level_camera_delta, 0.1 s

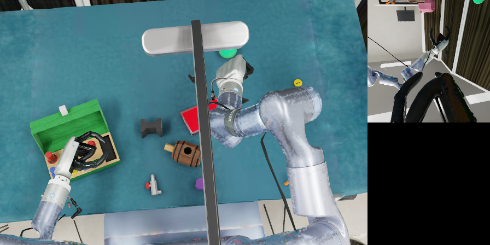R 159 1152 532, 32 94 -10, -24 19 95, 73, tips -13 83 132, -24 142 147, -25 78 85, -39 80 71, -56 81 63. L -205 1156 365, 94 -18 29, -29 0 96, 21, tips 30 94 118, 54 116 139, 40 78 77, 54 79 64, 69 81 54. Camera 1331, 0 94 35, 100 0 0

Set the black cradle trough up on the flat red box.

R465496498498486503508t500500500i500500500 L500500500500500500507t500500499i500499500m500500500
